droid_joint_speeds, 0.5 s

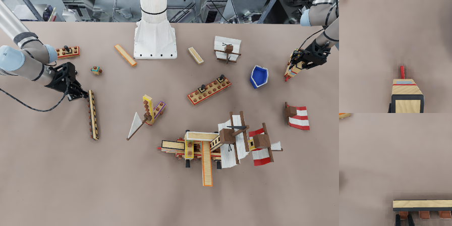R joints 40 -86 89 -32 131 -30, 376 -359 23, -9 40 -91, 97 23 0, 13. L joints -50 -60 -91 -152 -123 -16, 252 777 50, 0 0 -100, -57 -82 0, 32. Camera 803 7 704, -42 7 -91, 6 100 5

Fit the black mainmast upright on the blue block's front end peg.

[0.06, -0.09, 0.35, -0.20, -0.03, -0.16, 1.00, -0.23, 0.12, -0.33, 0.28, -0.18, -0.06, 1.00]
